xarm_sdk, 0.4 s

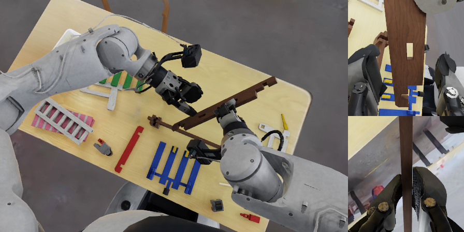R 415 -17 306, 64 27 -72, 28 79 55, 11. L 397 63 283, -15 -92 -37, -80 -11 59, 57. Camera 204 42 920, 22 9 -97, 39 -92 0
right.set_servo_cartesian([414.8, -16.8, 306.4, 142.9, 25.1, 142.4])
right.set_gripper_position(76)
left.set_servo_cartesian([397.2, 63.4, 283.2, 122.1, -46.2, -33.4])
left.set_gripper_position(406)

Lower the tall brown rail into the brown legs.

right.set_gripper_position(0)
left.set_servo_cartesian([399.9, 67.6, 284.6, 122.6, -46.1, -33.4])
left.set_gripper_position(413)
